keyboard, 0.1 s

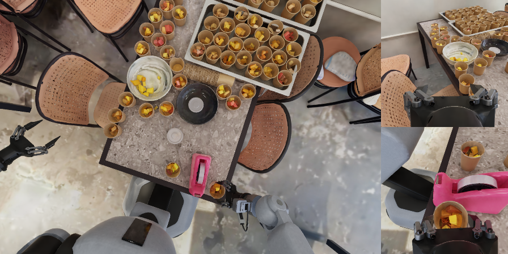R 116 968 -240, -52 85 3, 6 0 100, 69. L -522 790 32, 53 59 61, 75 1 -66, 90. Camera 1053, 0 100 5, 100 0 0

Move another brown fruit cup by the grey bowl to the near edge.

R> a1 f4 s2 x6
